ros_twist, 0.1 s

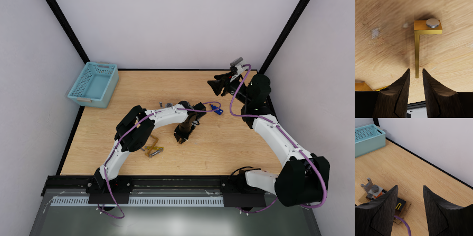R 382 -157 316, 74 68 2, 68 -74 1, 38. L 226 -23 19, 1 0 -100, -57 -82 -1, 18. Camera -119 -3 849, 50 0 -86, 0 -100 0

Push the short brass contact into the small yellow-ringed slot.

right_twist: {linear: {x: 0.000, y: 0.000, z: 0.000}, angular: {x: 0.00, y: 0.00, z: 0.00}}
right_gripper: {position: 0.039}
left_twist: {linear: {x: 0.000, y: 0.000, z: 0.000}, angular: {x: 0.00, y: 0.00, z: 0.00}}
left_gripper: {position: 0.018}
